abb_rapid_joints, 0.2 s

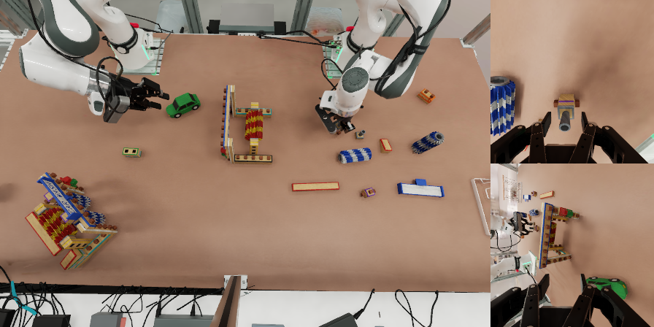R joints 44 -11 -29 -144 50 124 -33, 384 -267 249, -17 69 -71, 17 -69 -71, 57. L joints -21 7 1 -149 19 142 27, 359 421 65, -12 25 -96, -91 -41 1, 57. Camera 839 24 935, -32 0 -95, -1 100 0
T_ROB_R: MoveAbsJ [43.9,-10.9,-29.2,-144.3,49.8,123.7,-32.9], vmax, fine, tool0;
T_ROB_R: g_MoveTo 57.3;
T_ROB_L: MoveAbsJ [-21.5,6.5,0.8,-149.5,19.3,141.8,27.5], vmax, fine, tool0;
T_ROB_L: g_MoveTo 57.0;

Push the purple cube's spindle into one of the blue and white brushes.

T_ROB_R: g_MoveTo 57.5;
T_ROB_L: MoveAbsJ [-21.1,8.7,1.5,-150.2,20.3,145.9,25.9], vmax, fine, tool0;
T_ROB_L: g_MoveTo 57.4;
